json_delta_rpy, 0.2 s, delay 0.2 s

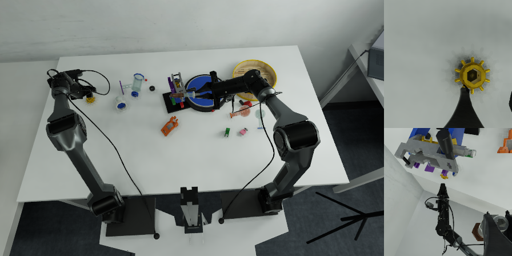R 371 -51 214, 20 82 -53, -93 -2 -38, 14. L 509 474 68, 37 2 -93, 10 -100 2, 42. Camera -144 -4 924, 46 -1 -89, -6 -100 -1

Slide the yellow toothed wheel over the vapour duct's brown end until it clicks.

{"right": {"grip": 0.00}, "left": {"position": {"x": 0.4, "y": 0.4, "z": -0.2}, "rotation": {"roll": 0.0, "pitch": 0.1, "yaw": -0.1}, "grip": 0.43}}
